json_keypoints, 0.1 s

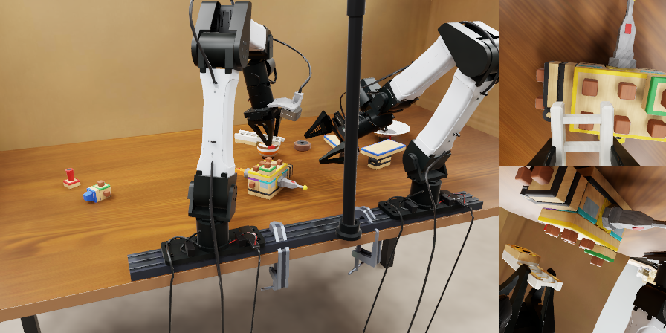R 204 -74 116, 17 89 -42, -94 2 -34, 95. L 264 27 130, -12 -20 -97, -70 71 -6, 31. Camera -722 420 517, 87 -30 -40, -33 -95 -1
{"right": {"points": [183.3, -180.6, 166.0, 258.0, -74.8, 135.5, 149.7, -72.3, 96.1]}, "left": {"points": [278.0, 51.2, 246.1, 245.9, 44.7, 127.9, 281.8, 8.7, 131.1]}}

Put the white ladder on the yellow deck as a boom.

{"right": {"points": [183.4, -180.6, 166.0, 258.2, -74.6, 135.5, 149.4, -72.3, 96.1]}, "left": {"points": [275.7, 48.1, 236.4, 250.5, 31.0, 119.9, 263.7, 16.0, 120.9]}}
